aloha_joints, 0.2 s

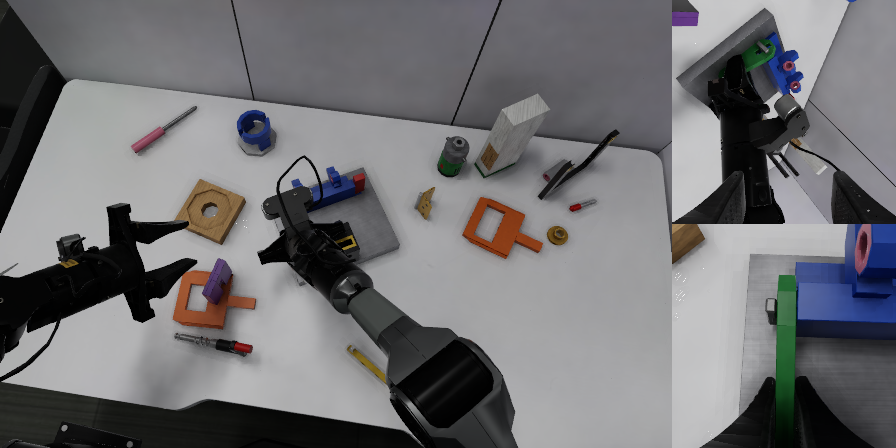R joints 48 135 -96 -18 26 27, 410 77 35, 44 29 -85, 53 -85 -1, 8. L joints -2 62 -37 -61 35 -50, 294 191 245, 64 -50 -58, 74 23 63, 45. Camera 101 -46 870, 38 6 -92, 16 -99 0
[-0.037, 1.081, -0.641, -1.070, 0.605, -0.875, 0.45, 0.832, 2.359, -1.670, -0.311, 0.448, 0.479, 0.08]

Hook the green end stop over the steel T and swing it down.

[-0.037, 1.081, -0.641, -1.070, 0.605, -0.875, 0.45, 0.833, 2.330, -1.674, -0.322, 0.448, 0.488, 0.20]
